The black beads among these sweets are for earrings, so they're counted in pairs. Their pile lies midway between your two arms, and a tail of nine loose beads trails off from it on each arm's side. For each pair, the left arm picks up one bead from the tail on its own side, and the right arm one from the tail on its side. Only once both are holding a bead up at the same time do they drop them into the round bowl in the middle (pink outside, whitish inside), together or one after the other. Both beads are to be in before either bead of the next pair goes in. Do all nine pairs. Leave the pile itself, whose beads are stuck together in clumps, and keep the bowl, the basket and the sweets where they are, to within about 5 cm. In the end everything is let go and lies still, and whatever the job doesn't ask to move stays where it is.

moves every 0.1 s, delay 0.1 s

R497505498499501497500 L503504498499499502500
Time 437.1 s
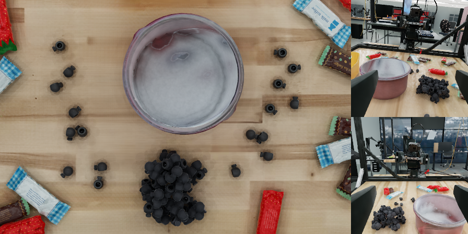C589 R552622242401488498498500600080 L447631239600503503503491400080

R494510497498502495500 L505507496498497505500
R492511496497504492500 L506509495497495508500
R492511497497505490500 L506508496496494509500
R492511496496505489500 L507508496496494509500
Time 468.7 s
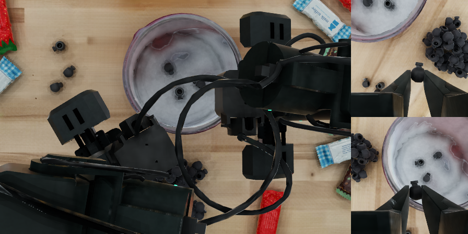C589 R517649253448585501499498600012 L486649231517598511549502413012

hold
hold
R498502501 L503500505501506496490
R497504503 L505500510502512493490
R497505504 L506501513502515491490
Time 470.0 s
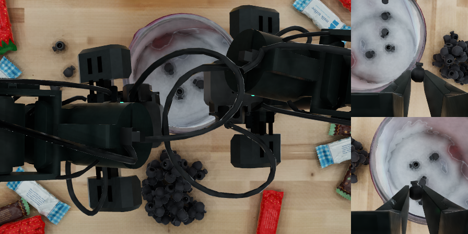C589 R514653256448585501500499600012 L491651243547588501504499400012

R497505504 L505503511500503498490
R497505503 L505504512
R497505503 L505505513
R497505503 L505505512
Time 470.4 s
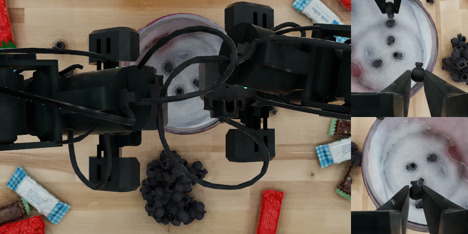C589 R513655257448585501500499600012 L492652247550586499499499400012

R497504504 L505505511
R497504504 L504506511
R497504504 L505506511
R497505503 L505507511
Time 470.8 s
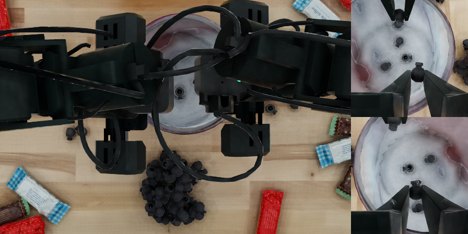C589 R512657259448585501500499600012 L494655252550587498499499400012

R497505503 L505507511
R497505504 L504508511
R497506503 L504508510
R497506504500499500521 L504509509501500500521
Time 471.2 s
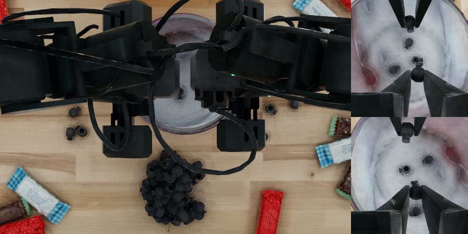C589 R511659260448585501500499600012 L496658256550587498499499400012

R497505503500499500521 L504510508500500500521
R498503502501500501517 L502506505500500500517
L500502502
R505494496 L496493498
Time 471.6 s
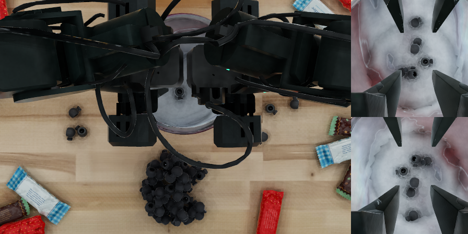C589 R510661261447585501499499600031 L497661259550587499500499400032

R509485492500500499500 L492487495
R515482488 L485484491500499501500
R518482484500499498500 L481484489
R516489487 L483488491500497501500
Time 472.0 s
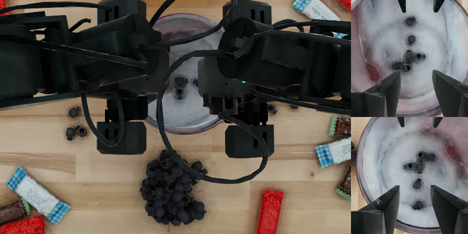C589 R514655257448585501499498600031 L493656256550587499499499400032

R511494491500499498500 L486494492500497502500
R509498493500499497500 L487498493499496503500
R509499493500499496500 L487498494499496503500
R508499493500499496500 L487500493499496504500
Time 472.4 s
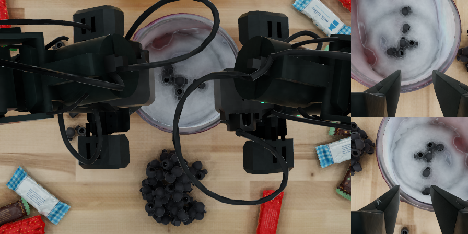C589 R518653253451587500497498600031 L487653253547588501504499400032

R509500493500499497500 L488501493499496504500
R509501492500499497500 L488501493499496503500
R509502492500499496500 L487502493500496503500
R509503492500499496500 L487504493500496504500
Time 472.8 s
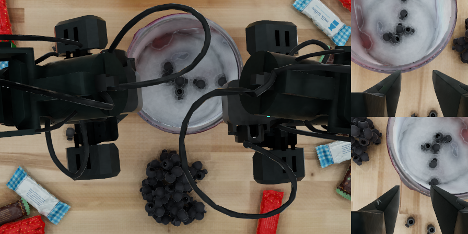C589 R522653250456590500495498600031 L482653250542591502510498401032

R509503493501499497500 L487505493499496504500
R508504493500498497500 L488504494499496503500
R509505493500499496500 L488505494499496503500
R509506494500499496500 L488505494500496503500
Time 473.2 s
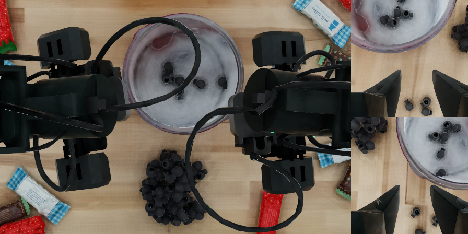C589 R525654248460592499493498600031 L477655248538593504515498401032

R508506493501498496500 L488506494500495504500
R508506494500499496500 L489506493499495504500
R508507494500499497500 L489507494499496503500
R507508495500499497500 L488507494499496503500
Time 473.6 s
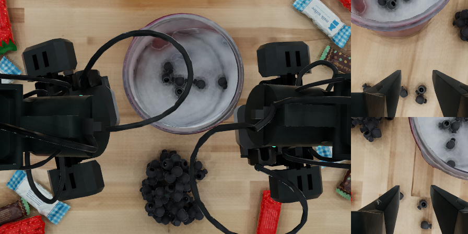C589 R528656245465594499491498600031 L473657245533594506522498402032

R507507495501498496500 L488507494499496504500
R507508494500498496500 L489508494499496504500
R507508494500499496500 L490508495500496503500
R504505497 L493505497500497502500
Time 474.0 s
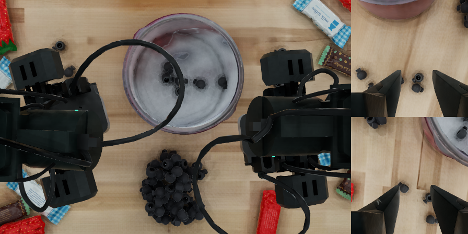C589 R531659243469595499489498599031 L468660243528596507527499404032

R503506498500499498500 L494504497500498502500
R504507497500499498500 L494505496499497502500
R504507497 L493506496499497502500
R504506497501499498500 L493506497500497503500
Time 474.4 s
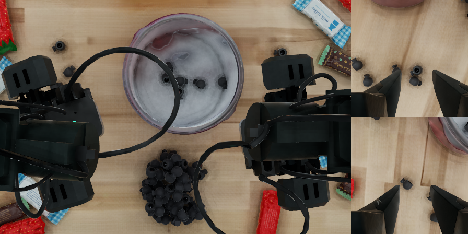C589 R533661242472596498488498599031 L466662241525597507531499405032

R504505498501499497500 L494505497500498502500
R503505498 L495504497500498502500
R502504499500500498500 L495504497
R502505499 L496504498500499501500
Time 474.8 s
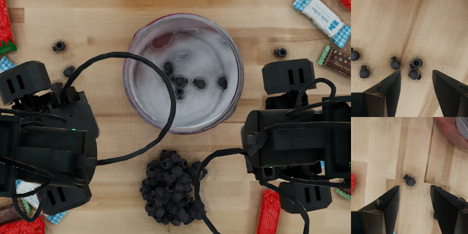C589 R534663241475597499487498599031 L463664240522597508534500406032

R501504499 L496504498499498501500
R502504498500499499500 L497503498
R502505498 L497503498
R501504499 L497504498500499501500
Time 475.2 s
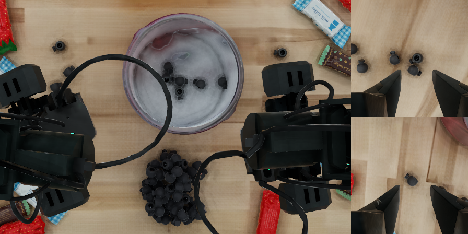C589 R534664240476597499486498599031 L462665239520598508535500406032

R502503500 L497502499
R502504500500500499500 L497503499
R501504499 L497504498
R501504499 L497504498500499501500
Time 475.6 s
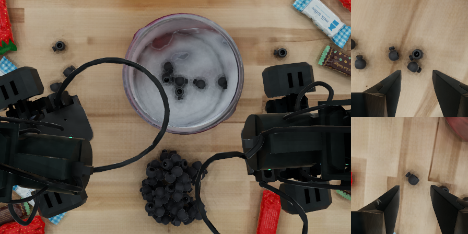C589 R535666240477597499486498599031 L461666239520598508536501407032

R501504499 L497503499
R502504499500500499500 L497504499
R501504499 L497504499
R501503500 L498502499
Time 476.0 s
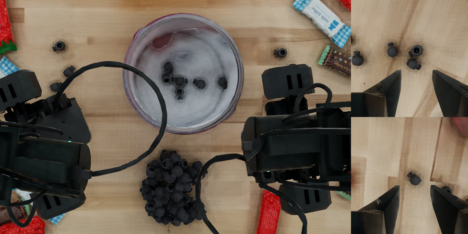C589 R535667240477597498486498599031 L460668238519598508537501407032

hold
hold
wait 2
R499505500 L501505501
R498510501 L503510502
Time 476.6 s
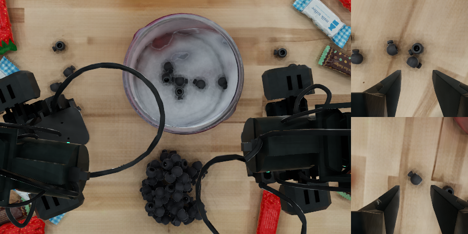C589 R535668239477597499486498599031 L459668238519598509537501407032

R497513500 L503513502
R496513501 L503513501
R497512500 L502512501
R498511500 L502511502
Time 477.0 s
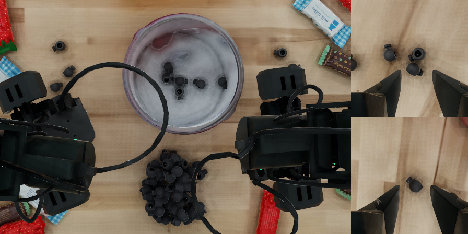C589 R534673240477597499486498599031 L460673238519598509537501407032

R499508500 L502508501
R498505500 L501506500
R499502500500499499469 L501503500500500500468
R500502500500499499469 L500502500500500501468
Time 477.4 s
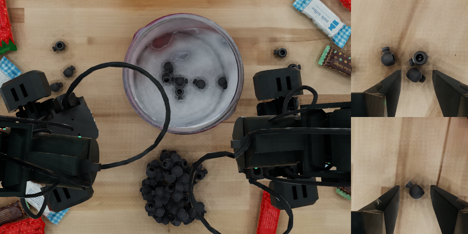C589 R534676240478597499486498599025 L461676239519598509537501407026

R500501500500500500481 L500501500500500500481
R499500500500500500483 L500501500499500500483
R500495500500501502483 L502492501500503498483
R500488500499502504484 L505484503501505496483
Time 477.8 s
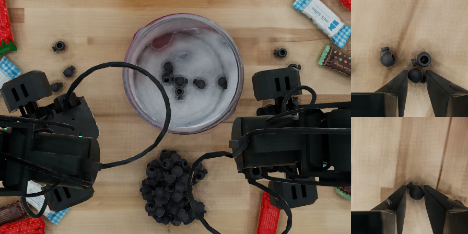C589 R534676240478597499486498599018 L461676239519598508537500407019

R498479503499503507490 L515474508502509493490
R496472504499504510490 L523468513502511491490
R492470508500504511490 L530465517502512489490
R488469511500504511490 L533465519501513489490
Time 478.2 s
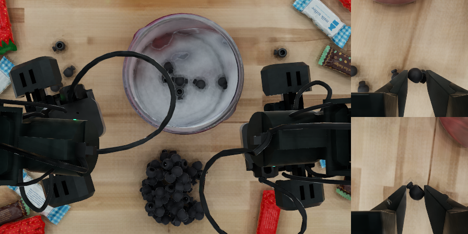C589 R533667241467595499490498599018 L468666243530595507525500403019

R489478510500503507490 L525475514501509493490
R492487507499502504490 L516485508501505496490
R494493505499501503490 L510492505500503498490
R494492505500501503490 L510492506500504497490
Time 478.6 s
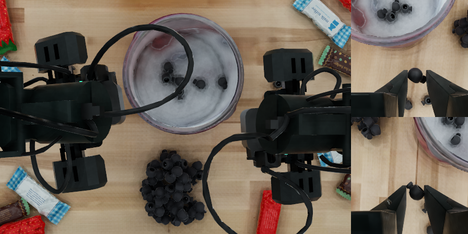C589 R529660244459591500494497600018 L477657248539592504515498401019

R495493504500501503490 L509492505501504497490
R495493503 L508493504501503497490
R496495503500501502490 L508494504500502498490
R496494503 L507495503500502498490
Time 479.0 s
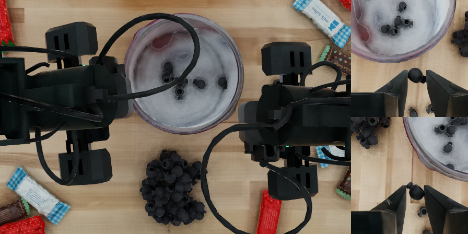C589 R527657246456590500496497600018 L480654250542590503510498401019

R497496503500501502490 L506495503
R498497502 L504497502500502499490
R491491507499502505490 L512491506501506495490
R483482514499503509490 L520484510502511492490
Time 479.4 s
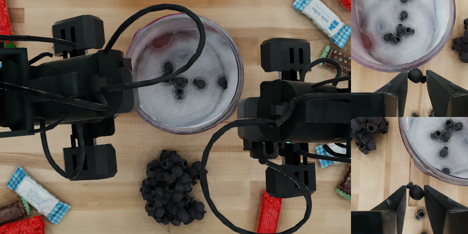C589 R525655247454589501497498600018 L483652251545589502508498400019

R487486510500502507490 L515488508501508494490
R495494503 L505496502500503498490
hold
hold
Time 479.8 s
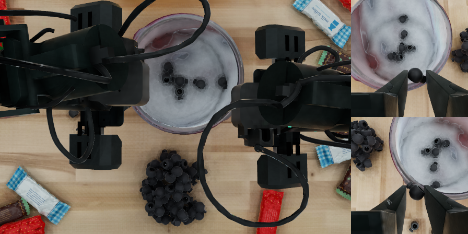C589 R521652250447585501499498600018 L487649253551586498499499400019

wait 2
R496501504 L503503502
R492502508 L506507504
R490502510 L507507504
R490502509 L508507504
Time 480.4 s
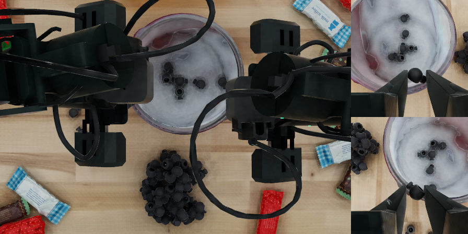C589 R519652252448585502500498600018 L489651254550587499499499400019

R491504508 L508507504
R491505508 L508508504
R491506508 L507508504
R491506508 L507508504
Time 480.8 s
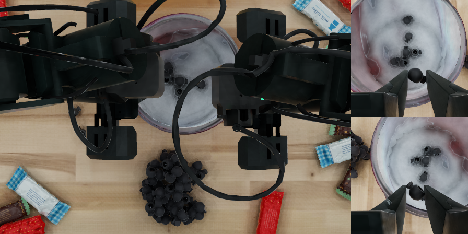C589 R516654255448585502500498600018 L491654256550587499499499400018

R492507507 L508507504
R492508507 L508507504
R492508507 L507508504
R492508507 L507507503
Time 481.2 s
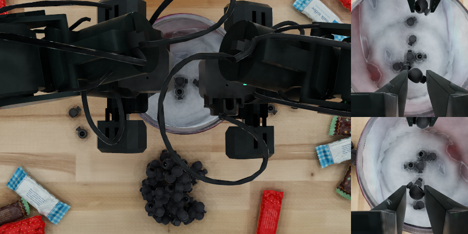C589 R512657258448585501500498600018 L494658257550587499499499400018

R493509506500500500514 L507508504500500500514
R493510506500500500514 L507508504500500500511
R496506504500500500511 L504505501500500500509
R499503501 L502502500
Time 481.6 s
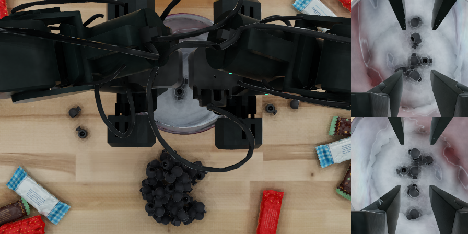C589 R510660261448585501500498600029 L496661259550587499500499400028

R505493498 L496493497
R509485496 L491486494500501500500
R518482493500500499500 L484482491500502501500
R523483490500500498500 L480482488501502501500
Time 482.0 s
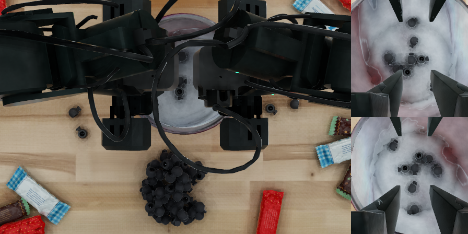C589 R512657260448585501499498600030 L494658258550587498499499400028

R520489491499501497500 L481489489501503502500
R514496495499502497500 L486495491501503502500
R511500496500502497500 L487499493501504503500
R511501496500502496500 L487499493501505504500
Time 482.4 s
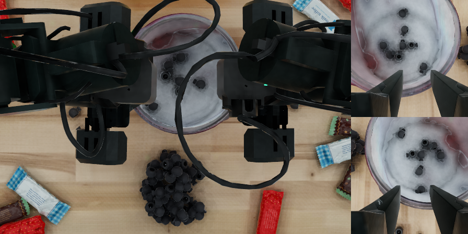C589 R519653257451587501501499600030 L488653254547588498495500400028

R511502495500501496500 L487501493501506504500
R511503496500501496500 L488501492500505504500
R510505496500502496500 L488503492500505504500
R510506496499502495500 L488504492501505504500
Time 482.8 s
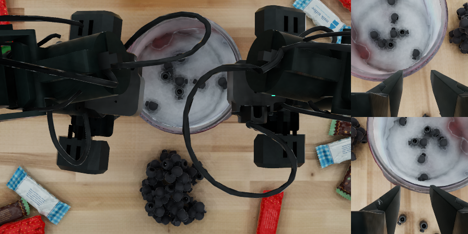C589 R523654255456590502502498600030 L482654251542591495489500401028

R510506496499502495500 L488505492501506504500
R510506497500502496500 L488506493501505504500
R509507496500502496500 L488506494501505504500
R509507496500502496500 L489507493501505504500
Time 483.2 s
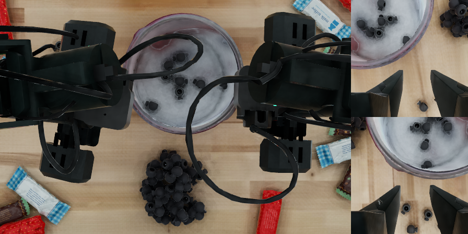C589 R527656254461592503505499600030 L478656248536593493482500402028

R509508497500502496500 L489507493501506504500
R509509497500502496500 L489507493501505504500
R508508497499501496500 L489508494501505504500
R508508497499501496500 L490508494501505504500
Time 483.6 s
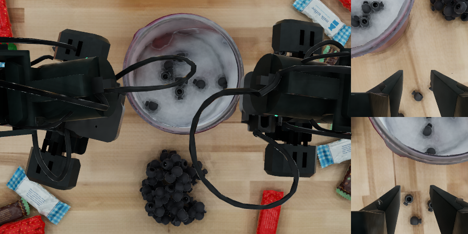C589 R531659253466594504507498600030 L473659246530595492475500403028

R505506498 L494504497500503502500
R505506498500501497500 L494505497500503502500
R505506498500502497500 L494506496501503502500
R505506498500501497500 L493506496501503503500
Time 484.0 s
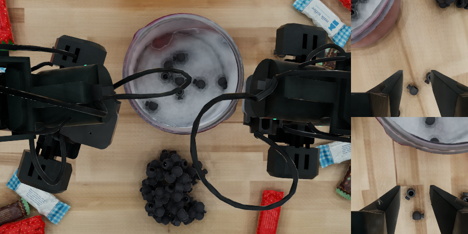C589 R533661252470595504508498600030 L470661244526596491470499404028

R505505498500501498500 L494505496501503503500
R505506498500501498500 L494505497500503502500
R504506498500501497500 L495505497500503502500
R503505499 L496505498500503502500
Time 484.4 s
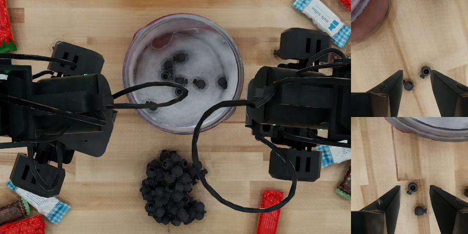C589 R535663251474596504510498600030 L467663243522597491467499406028

R503504499500501498500 L496504497
R503504499 L497504497501502501500
R502504499 L497504497
R502503499 L497503498
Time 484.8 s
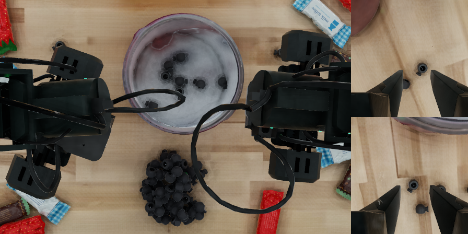C589 R536665251476597505510498599030 L466664242520597490464498407028

R503503499499500499500 L497504498500501501500
R503503499 L497503499
R503503499500501499500 L497503498500501501500
R503504499 L497503498
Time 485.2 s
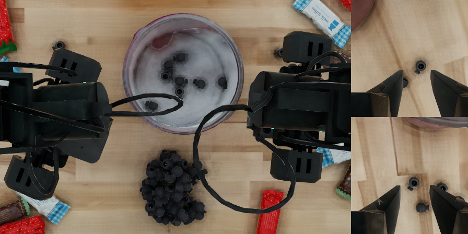C589 R537666251477597505511498599030 L465666241519598491463498407028

R502504499 L498503498500502500500
R502504499 L497504498
R502503499500500499500 L497504498
R502504499 L498503498500501501500
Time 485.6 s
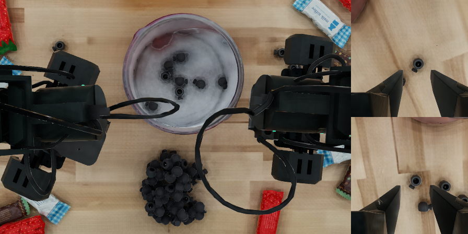C589 R538667250477597505511498599030 L463667241518598490462498408028

R501502500 L499501499
hold
hold
hold
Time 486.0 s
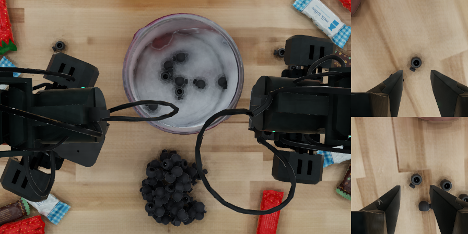C589 R538668250478597505511498599030 L463668240518598490461498408028

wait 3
R500506501 L502505498
R499510502 L503510499
R498513502 L503514498
R497513501 L502514499
R497512501 L502512499
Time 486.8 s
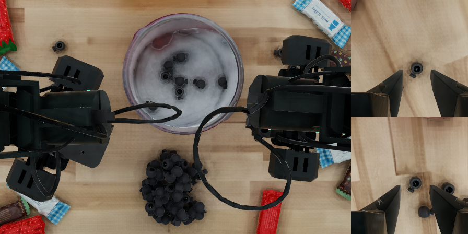C589 R538671250478597505512498599030 L464672240518598490460498408028

R497511501 L502511499
R499508500 L501509499
R499506500 L500507499
R499503500500500500471 L500504500500499500472
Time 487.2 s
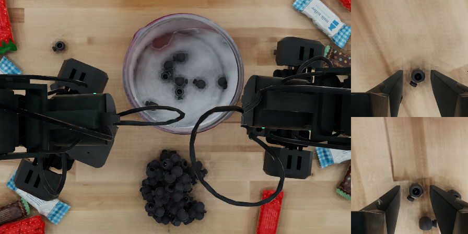C589 R537675251478597505512498599030 L465675239518598490460498408028

R500502500500500500471 L500502500500499500472
R500500500500500500483 L499501500500500500484
R500500500500500500488 L499501500500500500488
R500494500500499502488 L500493501500498498488
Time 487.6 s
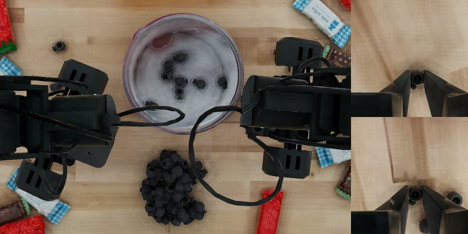C589 R537676251478597505512498599013 L465676239518598490461498408013

R500487500500498504488 L502484503499495496488
R497476501501497507490 L510473507499491493490
R494468502501496509490 L518465512498489491490
R487463505501496511490 L526462517498488490490
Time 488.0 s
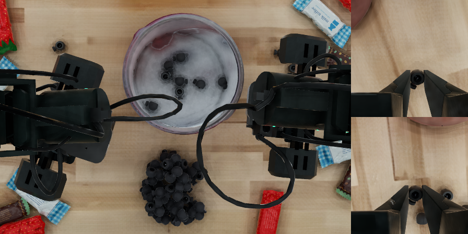C589 R536669251471596505509498600013 L468668241526596491469499405013

R483463507500496511490 L531463520498488490490
R477465509501496511490 L534465521498487490490
R473468509501495510490 L535467521498487489490
R472472510501496511490 L530474519498488490490
